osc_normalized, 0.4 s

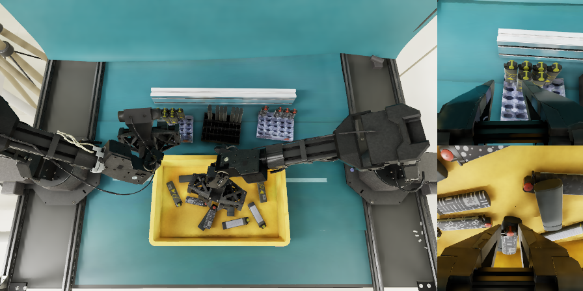R -102 26 24, -33 11 -94, -33 -94 0, 19. L 123 198 115, 83 7 -56, 8 -100 -1, 31. Camera -158 24 806, 29 -1 -96, 0 -100 1

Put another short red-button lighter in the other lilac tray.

[0.000, 0.000, 0.000, 0.000, 0.000, 0.000, 0.84, -0.186, -0.001, 0.074, -0.002, 0.178, -0.007, 0.06]
